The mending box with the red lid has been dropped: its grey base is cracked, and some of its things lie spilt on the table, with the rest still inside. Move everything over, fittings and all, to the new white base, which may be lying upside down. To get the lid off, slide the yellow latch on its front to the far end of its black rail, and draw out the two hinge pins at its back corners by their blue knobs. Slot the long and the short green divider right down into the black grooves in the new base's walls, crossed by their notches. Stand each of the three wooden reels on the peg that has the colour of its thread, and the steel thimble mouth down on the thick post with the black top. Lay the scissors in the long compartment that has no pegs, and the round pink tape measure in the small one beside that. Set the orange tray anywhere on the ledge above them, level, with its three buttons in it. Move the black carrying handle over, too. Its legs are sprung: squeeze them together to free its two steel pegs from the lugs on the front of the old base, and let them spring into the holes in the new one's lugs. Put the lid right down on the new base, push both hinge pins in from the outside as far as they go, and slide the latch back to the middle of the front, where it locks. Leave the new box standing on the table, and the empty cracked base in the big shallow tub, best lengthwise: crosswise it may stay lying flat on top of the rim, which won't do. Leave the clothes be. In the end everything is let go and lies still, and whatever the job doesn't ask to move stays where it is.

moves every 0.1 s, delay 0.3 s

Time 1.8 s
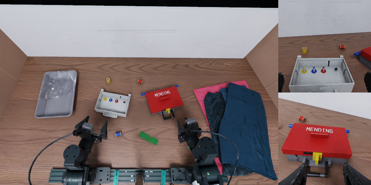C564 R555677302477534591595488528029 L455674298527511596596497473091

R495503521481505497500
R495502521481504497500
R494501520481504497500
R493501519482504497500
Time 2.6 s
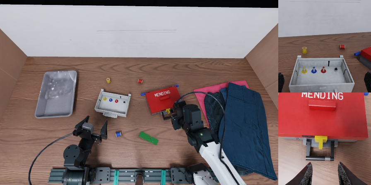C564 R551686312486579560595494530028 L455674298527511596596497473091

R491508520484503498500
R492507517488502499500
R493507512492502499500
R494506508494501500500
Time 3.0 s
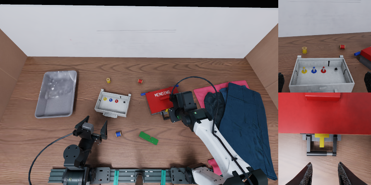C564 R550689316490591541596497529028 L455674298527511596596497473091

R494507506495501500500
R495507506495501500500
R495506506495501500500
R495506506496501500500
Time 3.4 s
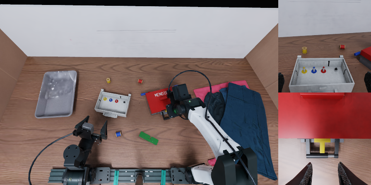C564 R549694319493595529596498528028 L455674298527511596596497473091

R495506506496501500500
R495505505496501500500
R495502505
R496499504
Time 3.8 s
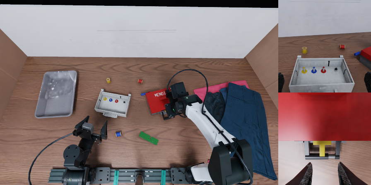C564 R549697319494597524596499527028 L455674298527511596596497473091

R496498504
R496498504
R496499503
R497500501
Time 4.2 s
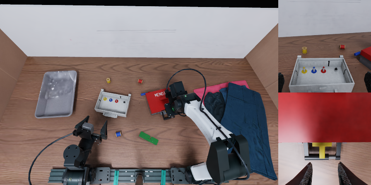C564 R549698320495598522596499527028 L455674298527511596596497473091

hold
hold
hold
hold
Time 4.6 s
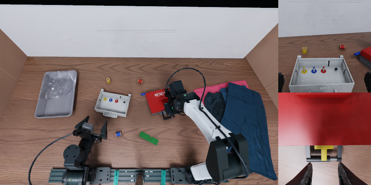C564 R548698321494597522596500527028 L455674298527511596596497473091

R500508499498500499500
R500514498496500499500
R500513498496500499500
R500512499497500499500
R500510499497500499500
R500511500
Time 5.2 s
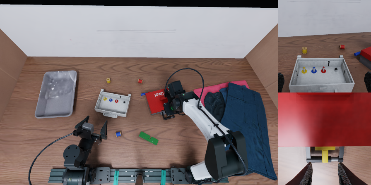C564 R548700320495598519596500527028 L455674298527511596596497473091

R500510500498500499500
R500505501
R500503502
R500503502
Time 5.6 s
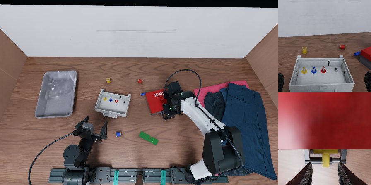C564 R548704319496599514596500526028 L455674298527511596596497473091

R500505502500500500500
R500507502
R500509502499500500500
R500506502
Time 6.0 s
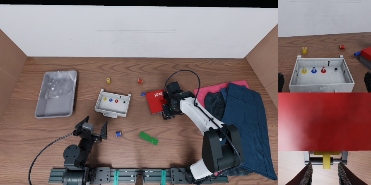C564 R548705319496599513596500527028 L455674298527511596596497473091

R501504502
R501501502
R501501503
R501501503
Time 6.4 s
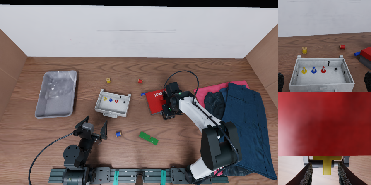C564 R548707319497599511596500527028 L455674298527511596596497473091

R501501503
hold
hold
hold
hold
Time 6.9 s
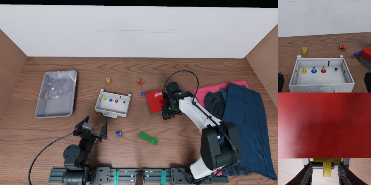C564 R547707320496599512596501527028 L455674298527511596596497473091

hold
R500501498
R500501498
R495501497
R491501496
R487501495501501500500
R484502494
R486502492
R487501492501501500500
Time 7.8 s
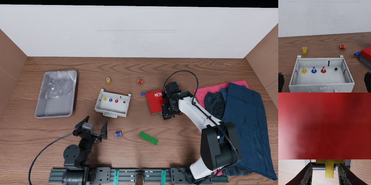C564 R546707320496599513596501527028 L455674298527511596596497473091

R488501493
R489500493
R489499494
R489499494501501501500
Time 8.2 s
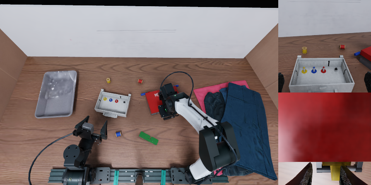C564 R542708319496599514596500527028 L455674298527511596596497473091

R491499494
R494499495
R496498495
R496497496
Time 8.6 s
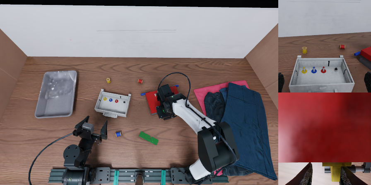C564 R539708318496599515596500527028 L455674298527511596596497473091

R497497496
R497497496
R497497496
R498496497
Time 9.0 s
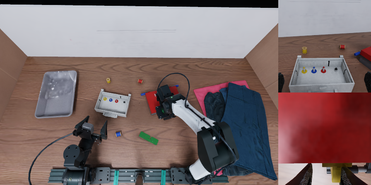C564 R539708318496599515596500526028 L455674298527511596596497473091

R498496499
R499497500
R499498500
R499498500
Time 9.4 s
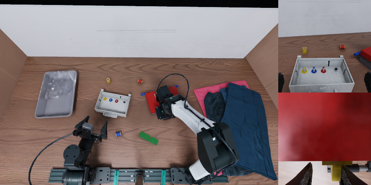C564 R538708317496599515597500526028 L455674298527511596596497473091

hold
hold
hold
hold
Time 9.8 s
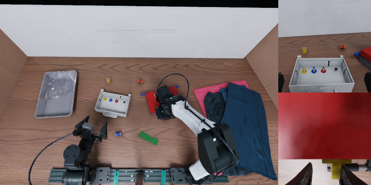C564 R538708317496599515597500526028 L455674298527511596596497473091

R501493502502500500500 L510504510497505505460
R502487503504500501500 L520507520494509510460
R504482504505500501500 L528515526489513514468
R506481503504500501500 L529509527491514516485
R509483502503500500500 L529497529495514517493
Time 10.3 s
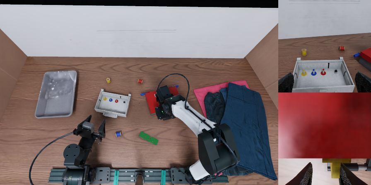C564 R538706317495598517597501526028 L458676301531515594595499469052

R510483504504500500500 L530494531496515517500
R514481511503493499500 L530494532497515517500
R520480517502487497500 L530493533498516516500
R520483524503480497500 L531495532498516516500
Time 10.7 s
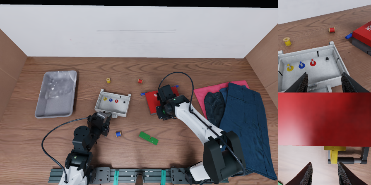C564 R537701317492598521596502526028 L466682308540534585589507455037

R517487527504476497500 L532496532497517516500
R516495526502473496500 L533498532496517516500
R516500525501471495500 L533498532497518515500
R517503527501470495500 L534497533497518514500
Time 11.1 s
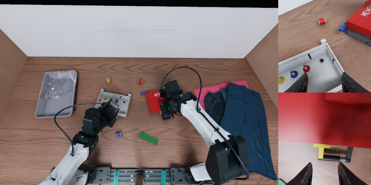C564 R542694320490597522593501537028 L474685317545550574579516441037

R517503528502470495500 L534498532496518514500
R518503531503470496508 L535498532496518514500
R519504532502470496508 L535498532497518514500
R520504533503470496505 L533499531497518513500
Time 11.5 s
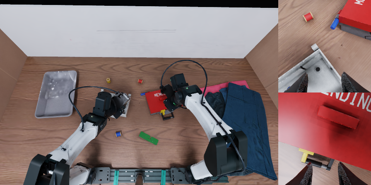C564 R546691328486597522579498562028 L484689328546568557563521425037

R520505533503470496500 L530500530497518514500
R520505532503470496500 L527503529496518514500
R521506532503470497500 L526504528497518514500
R520507530503472497500 L524514526498515511500
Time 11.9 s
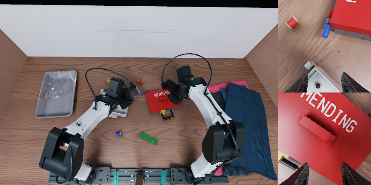C564 R550690336482596521562494578036 L492691335544579543547520414037

R519507528504474497500 L523523524499512509500
R516508523503478497500 L519525518498509507500
R516509523503477498500 L512516511499506505500
R517510524503475498500 L508503507501504502500
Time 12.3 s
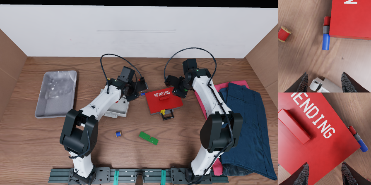C564 R555689346479595520536488593036 L500696344538588529528519406037

R519512525504473497500 L506495506503502500500
R518512525504472497500 L506495505
R517514524504472497500 L505496504
R517516525505473498500 L506496504
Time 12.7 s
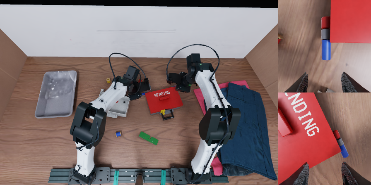C564 R559689353475595520514483598036 L502700346535590525523518404037

R515517518503479498500 L505496504
R512521512501485499500 L504498504
R508523508500489499500 L502500502
R507525507499492499500 L501501501
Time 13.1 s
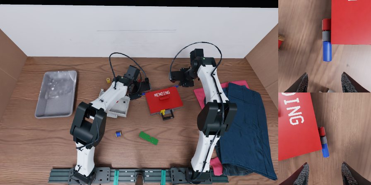C564 R562689359472594519490478597036 L503699347535590526522519404037

R508525506498494499500
R508524507498495499500
R508523508499495500500
R508522508499495500500
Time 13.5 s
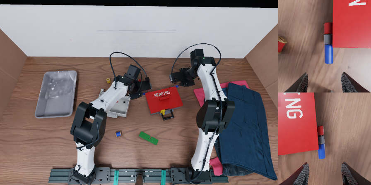C564 R562692360471594517481477596036 L503699347535590526522519404037

R509521508499496500500
R509519507499497499500
R510517505
R510515505
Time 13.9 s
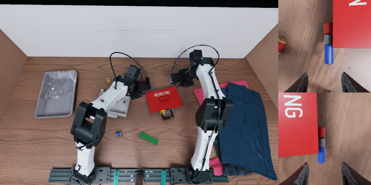C564 R562695360470594515476478595036 L503699347535590526522519404037

R510515505
R510515505
R510515505
R509513503
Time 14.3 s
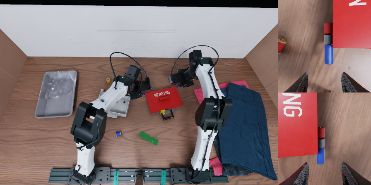C564 R562696361470594514475478594036 L503699347535590526522519404037

R506507502
R502501502
R501499502
hold
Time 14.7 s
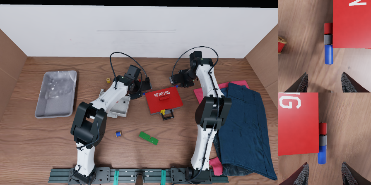C564 R564700361470595513475479595036 L503699347535590526522519404037

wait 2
R501509501498501500500 L502505501
R502517502497502500500 L505510501499501500500
R502525501496502500500 L506515501
R503526500496503501500 L506515501
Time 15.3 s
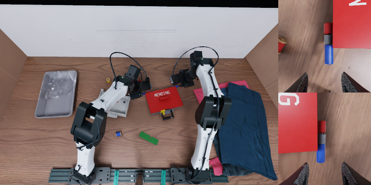C564 R564700362470595514475478594036 L503699347536590526522519404037

R503519498496503501500 L505509501
R502512495496503501500 L505507501
R501508495496502501500 L505509501
R500505495497502500500 L504510500499500500500
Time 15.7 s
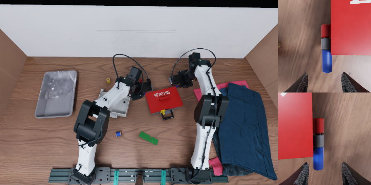C564 R564706364470595513475479595036 L505704347535590525521519404037

R500505495497502500500 L501508499
R499503495497502500500 L500503499
R499504495497502501500 L500503501
R499505496497502500500 L501506501
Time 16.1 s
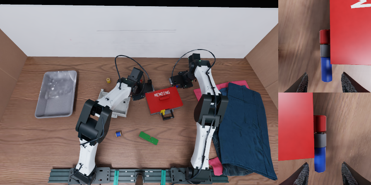C564 R565707364470595512475480595036 L507706348536590525520519404037

R499506496 L501508501
R499506497 L501510500
R498508496 L500507499
R498510496 L500506498
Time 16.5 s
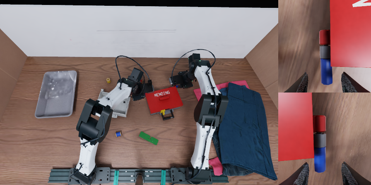C564 R565707364470595512477481595036 L507708348536590526520519404037

R498509496 L499504498
R499507497 L499503498
R498506498 L499503498
R498505498 L499503498
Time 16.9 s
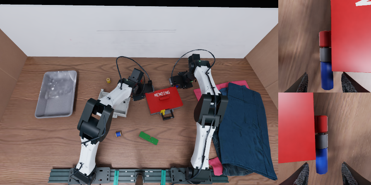C564 R565708363470595511477482596036 L507709349536590526520519404037

R499505498 L499503498
R499504498 L499503498
R499504498 L499503498
R499503499 L499502498
R500502499 L499502498
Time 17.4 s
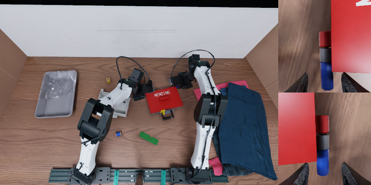C564 R565709363470595510477482596036 L507709349536590525520519404037

L499502499
L499502498
L499502499
L499502499
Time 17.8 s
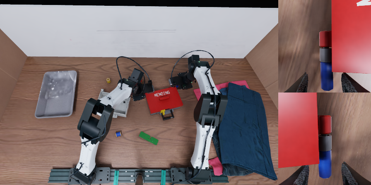C564 R565710363470595510477483596036 L507709349536590525521519404037

L499502499
L499501499
L499501499
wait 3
R499499500500500501470 L500501499499500500470
R500499500500500500470 L500500499500501500470
R499499500500500500488 L500500499500500500488
R499499500500500500495
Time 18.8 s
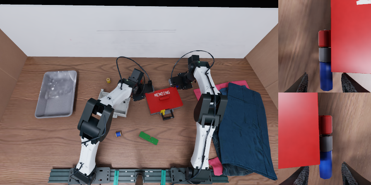C564 R565710363470595510477483596028 L507709348536590525521519404028

R500499500500500500495
R500499500500500501495
R506499502 L494500498
R510499503 L488500497
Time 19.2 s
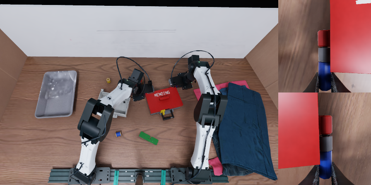C564 R565710363470595510477483596012 L507710348536590525521518404012

R515499506 L484500495
R519499507 L480500493
R514499506 L482500494
R512499506 L483500495
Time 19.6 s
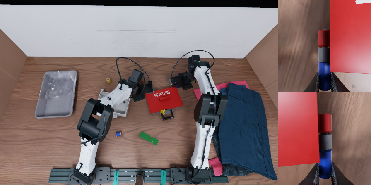C564 R566710363470595509478484596012 L507710348536589526521519404012

R510499505502497500490 L484500495
R511499505 L483500495
R509499505 L485499495
R509499505 L486499496
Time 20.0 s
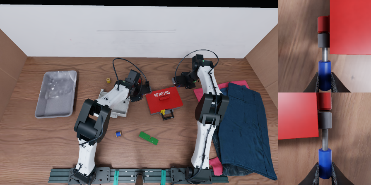C564 R570710364470595509479484596013 L504710347537589526521519404012

R509499504 L485499495
R510498504 L485499495
R510498504 L484499495
R507498504 L490495499
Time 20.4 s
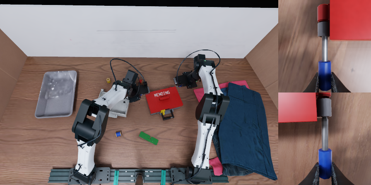C564 R573710365470595510479484596012 L501710347537589525522518404012

R504498503 L495488504503501500490
R502497502 L496486506503501499490
R502497502 L496486506503501499490
R502497502 L496486506503500499490
